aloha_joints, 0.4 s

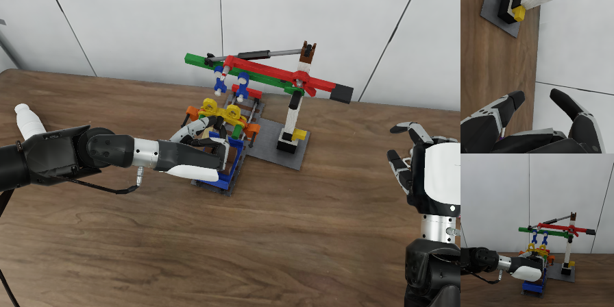R joints -12 -25 -5 -7 -55 1 0, 527 -301 188, 75 26 -61, 62 7 78, 30, tips -9 130 178, -6 181 173, -12 129 110, -34 125 105, -51 127 109. L joints -72 41 -93 9 129 10 22, 545 24 163, 97 -24 -4, -19 -67 -71, 13, tips 51 140 168, 46 173 161, 41 132 105, 62 128 97, 78 128 96. Camera 170 -50 759, 46 6 -88, 12 -99 -1
[-1.254, 0.720, -1.621, 0.160, 2.244, 0.175, 0.377, 0.13, 0.051, 0.140, 0.168, 0.046, 0.173, 0.161, 0.041, 0.132, 0.105, 0.062, 0.128, 0.097, 0.078, 0.128, 0.096, -0.205, -0.430, -0.087, -0.115, -0.953, 0.022, 0.000, 0.30, -0.009, 0.130, 0.178, -0.006, 0.181, 0.173, -0.012, 0.129, 0.110, -0.034, 0.125, 0.105, -0.051, 0.127, 0.109]

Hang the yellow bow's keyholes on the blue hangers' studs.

[-1.231, 0.688, -1.583, 0.244, 2.270, 0.186, 0.438, 0.00, 0.051, 0.139, 0.168, 0.046, 0.173, 0.161, 0.041, 0.132, 0.105, 0.062, 0.128, 0.097, 0.078, 0.128, 0.096, -0.205, -0.430, -0.087, -0.115, -0.953, 0.022, 0.000, 0.34, -0.009, 0.130, 0.178, -0.006, 0.181, 0.173, -0.012, 0.129, 0.110, -0.034, 0.125, 0.105, -0.051, 0.127, 0.109]
